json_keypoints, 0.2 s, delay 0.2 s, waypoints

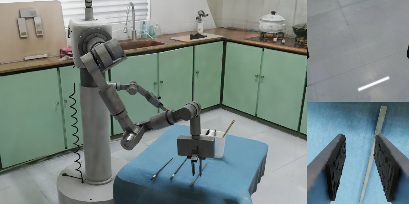R 373 -606 60, 5 -9 -100, -81 58 -9, 25. L 565 427 -18, 75 2 -66, -1 -100 -4, 94. Base. Camera -249 -1911 930, 28 90 -34, 95 -30 0
{"right": {"points": [367.0, -595.0, 179.5, 391.0, -618.6, 62.1, 354.2, -592.5, 58.1]}, "left": {"points": [474.7, 424.5, 61.5, 564.4, 369.9, -19.8, 565.2, 483.6, -15.6]}, "base": [0.0, 0.0, 0.000]}

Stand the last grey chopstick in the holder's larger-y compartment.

{"right": {"points": [342.2, -612.0, 162.9, 364.7, -623.5, 43.4, 332.0, -591.8, 42.9]}, "left": {"points": [474.4, 424.5, 61.2, 564.8, 370.3, -19.6, 564.7, 484.1, -15.7]}}
